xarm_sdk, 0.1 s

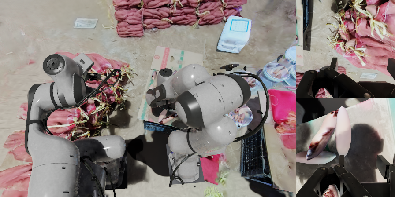R 333 -121 107, -4 0 -100, 58 81 -2, 61. L 346 278 428, 46 1 -89, 1 100 2, 89. Camera -167 7 1138, 47 -3 -88, -7 -100 0
right.set_servo_cartesian([333.2, -120.6, 107.2, -178.6, -1.9, 144.5])
right.set_gripper_position(583)
left.set_servo_cartesian([345.9, 278.0, 428.0, 178.8, 27.1, 178.9])
left.set_gripper_position(850)

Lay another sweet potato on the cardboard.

right.set_servo_cartesian([305.5, -135.0, 100.9, -179.7, -0.1, 144.4])
right.set_gripper_position(581)
